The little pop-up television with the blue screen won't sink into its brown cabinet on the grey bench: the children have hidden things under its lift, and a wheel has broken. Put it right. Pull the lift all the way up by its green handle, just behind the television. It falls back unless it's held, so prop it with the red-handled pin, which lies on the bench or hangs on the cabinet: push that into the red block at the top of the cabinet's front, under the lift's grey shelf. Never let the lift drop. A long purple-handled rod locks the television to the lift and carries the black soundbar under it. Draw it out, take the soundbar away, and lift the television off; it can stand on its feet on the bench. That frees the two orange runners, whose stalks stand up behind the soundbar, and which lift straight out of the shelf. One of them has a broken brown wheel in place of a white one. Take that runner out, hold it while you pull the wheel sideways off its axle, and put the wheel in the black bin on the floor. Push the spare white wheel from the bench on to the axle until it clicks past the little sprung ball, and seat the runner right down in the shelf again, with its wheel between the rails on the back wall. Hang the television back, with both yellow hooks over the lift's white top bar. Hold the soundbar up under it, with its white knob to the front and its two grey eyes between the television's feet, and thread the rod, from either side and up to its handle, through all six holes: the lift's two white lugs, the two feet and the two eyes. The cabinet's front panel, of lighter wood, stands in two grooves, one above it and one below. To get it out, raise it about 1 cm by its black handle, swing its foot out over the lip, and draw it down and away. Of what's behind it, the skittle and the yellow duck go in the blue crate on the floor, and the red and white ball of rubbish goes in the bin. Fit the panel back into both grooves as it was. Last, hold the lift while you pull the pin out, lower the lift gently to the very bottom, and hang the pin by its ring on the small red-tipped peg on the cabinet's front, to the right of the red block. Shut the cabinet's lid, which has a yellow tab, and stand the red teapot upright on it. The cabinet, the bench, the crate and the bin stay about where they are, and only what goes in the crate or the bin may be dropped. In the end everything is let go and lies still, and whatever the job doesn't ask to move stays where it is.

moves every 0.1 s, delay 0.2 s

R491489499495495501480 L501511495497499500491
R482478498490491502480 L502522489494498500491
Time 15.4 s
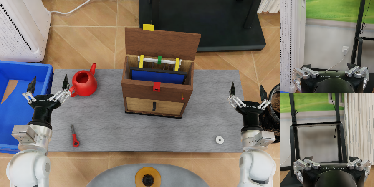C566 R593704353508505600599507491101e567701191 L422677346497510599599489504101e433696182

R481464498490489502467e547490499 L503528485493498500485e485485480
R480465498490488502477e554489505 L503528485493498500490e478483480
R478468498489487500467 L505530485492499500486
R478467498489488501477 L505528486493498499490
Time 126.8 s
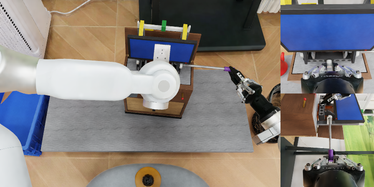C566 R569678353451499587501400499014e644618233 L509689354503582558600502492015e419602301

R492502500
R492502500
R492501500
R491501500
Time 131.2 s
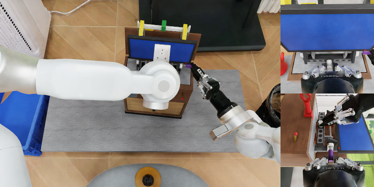C566 R538678356451499587501400500014e636620260 L509689354504582558600501492015e419602301

R492501500
R495501500
R498501500
hold
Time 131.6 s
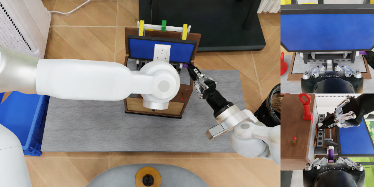C566 R535678356451499587501400500014e635621261 L509689354504582558600501492015e419602301

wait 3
R499500499500500500514 L500500500500500500514
R499500499500500500510 L500499500500500500514
R507500487499500500507 L499487491500500500512
R516500476 L498475483
R518502469499499498510 L492475479503505499505
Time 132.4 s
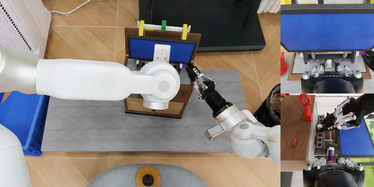C566 R535678354451499587501400500023e636620258 L509688352503582557600502492026e417601300

R513501467498497497510 L485484477505509499505
R508501466497495497521 L478499477505512500507
R505500466496495497516 L477508479506515501505
R503506468497493497510e508504455 L474516481505514501500
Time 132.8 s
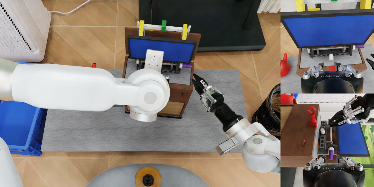C566 R539679341446504584497400502036e641619244 L504680345511578561598501481032e407599294

R500510469499491499500e505505467 L475520482504512500500
R500522476501490501500 L476524485504511499500
R498529481502489502500 L477528486503510499500
R494537486501489501500 L477530487502509499500
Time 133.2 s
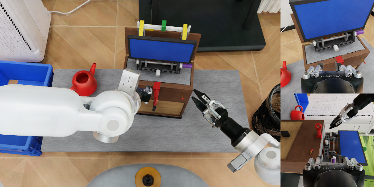C566 R538682328435504576496400503046e643620235 L496686340524572565592504462034e391603283

R493538490501490501500 L478530489503509498500
R490539495500492501500 L478530489503509498500e469524460
R489539499500494500500 L478532488502509498500e472523459
R487536504500497500500e485524533 L479532489501509496500
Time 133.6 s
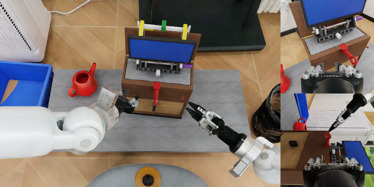C566 R534695324425500566499400500046e640624249 L488696337536567565586504449034e378610269

R487535508e485527527 L478532492501508496500
R486533509500499500500 L477532494502508497500
R485533509 L477532493503509497500
R486533511 L476532494503508496500
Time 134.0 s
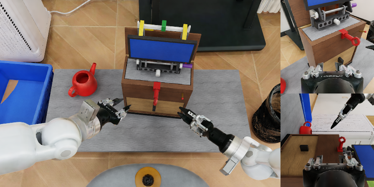C566 R528709327422500563500400500046e633633263 L483707333550561561577502436034e370617255

R486533510 L476532494502508496500
R493520506 L483521497501504499500
R494517505 L484519498501503499500e498508492
R493519507 L490517496502506497500e498508493
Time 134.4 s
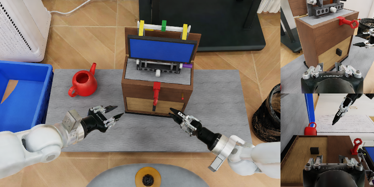C566 R523720330422500562500400500046e626642271 L475717330559557557569500428034e367620248

R491520506500499500500e489519505 L483521498501505499500
R496512504e496512500 L489512500
R498510504 L491510500501501499500
R496510503 L494510497502503498500
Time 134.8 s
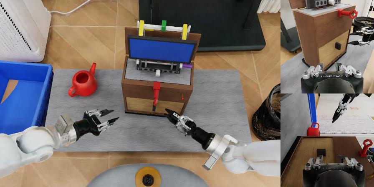C566 R520726333422500562500400500046e622647274 L472722329565554554563500423034e366622246

R496510503 L492512497501503500500
R498509503 L493510498500502500500
R498508503 L495507499501502499500
R498507503 L495508498
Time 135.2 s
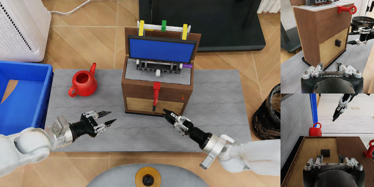C566 R518729334422500562500400500046e620650275 L471725328569551552560500420034e367623247

R498506503 L494509498500502500500
R499506503 L495508498500503499500
R500504502 L496505500
R501502501 L497503500
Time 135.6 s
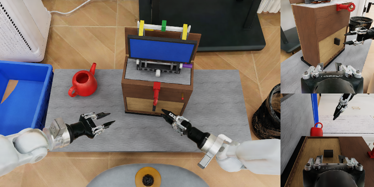C566 R517732335422500562500400500046e619652276 L469727328571549550558500418034e367623248

hold
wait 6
R493501505
R488501508
R485500508
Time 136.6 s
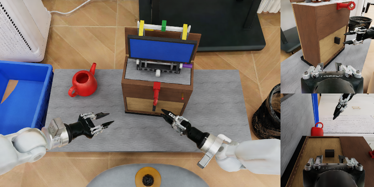C566 R516732335422500562500400500046e617653276 L469728328571549550557500418034e367623248

R489500507
R492500505
R494500505
R494500505
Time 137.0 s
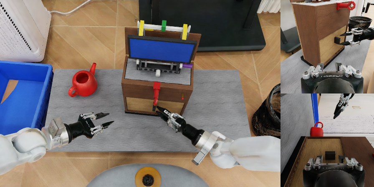C566 R512732338422500562500400500046e615654278 L469728328571549550557500418034e367623248

R493500505
R493500505
R495499504
R497499503
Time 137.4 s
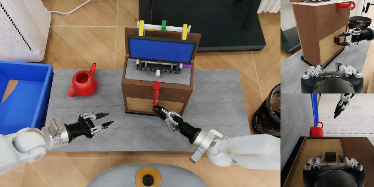C566 R509732340422500562500400500046e614655279 L469728328571549550557500418034e367623248

R498500502
R498500501501500500460
R499500501501500500460
R499500500500500500465
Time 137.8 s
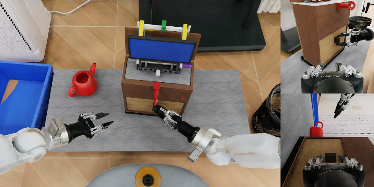C566 R509732341422500562500400499035e613655280 L469728328571549550557500418034e367623248

R499500500500500500469
R499500500500500500468
R499499500500500500468
R500497500
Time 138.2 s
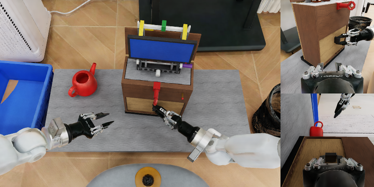C566 R509732341422499562500400499032e613655280 L469728328571549550557500418034e367623248

R500494500
R501493501
R501494501
R501495500
R501496499498500500490
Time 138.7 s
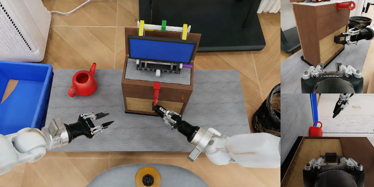C566 R508731341422500562500400499032e614654280 L469728328571549550557500418034e367623248

R501497499497500500490
R501497498495500501490
R501497497494500501490
R501497497494500501490
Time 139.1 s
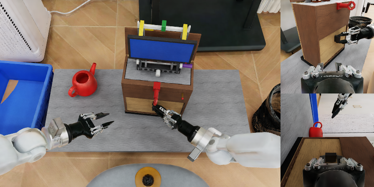C566 R508730340422502562500400504032e615653279 L469728328571549550557500418034e367623248

R500497498495500501490
R500501498
R500504499
R501506499
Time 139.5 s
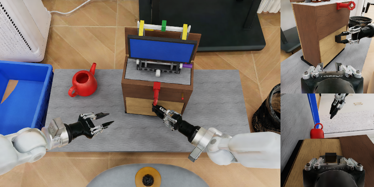C566 R508730339422506562501401511032e616651279 L469728328571549550557500418034e367623248

R500506499
R500506499
R500505499
R500506499
